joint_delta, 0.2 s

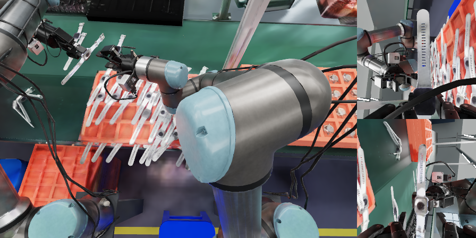R joints 115 -55 107 -214 -51 78, 520 269 231, 40 88 -25, 10 23 97, 50. L joints 103 -43 58 -33 -141 76, 562 360 214, -41 -89 -19, 8 18 -98, 35. Camera 72 -6 755, 39 1 -92, 2 -100 0

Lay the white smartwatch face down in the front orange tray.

R501530478442507534501 L501516486578491563465
